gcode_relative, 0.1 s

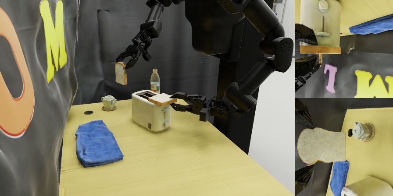R 382 -267 266, 71 30 -64, -39 92 0, 89. L 183 64 171, 75 -66 0, 0 0 100, 29. Camera 613 1130 618, -26 -90 -36, -96 28 0

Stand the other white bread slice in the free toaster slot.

T1 G91 G1 X0.0 Y0.0 Z0.0 A0.0 B0.0 C0.0 S87.2
T2 G91 G1 X0.1 Y-1.1 Z0.2 A-0.2 B0.0 C0.1 S17.1
